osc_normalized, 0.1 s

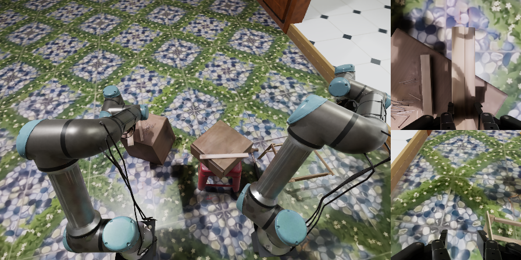R 444 -740 436, -54 -26 -80, -36 93 -7, 45. L 604 425 294, -1 0 -100, -19 98 0, 30. Camera -127 20 1312, 57 0 -82, -3 -100 -2

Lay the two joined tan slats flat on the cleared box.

[0.000, 0.000, 0.000, 0.000, 0.000, 0.000, -0.03, -0.039, -0.107, 0.078, 0.000, -0.001, -0.083, 0.99]
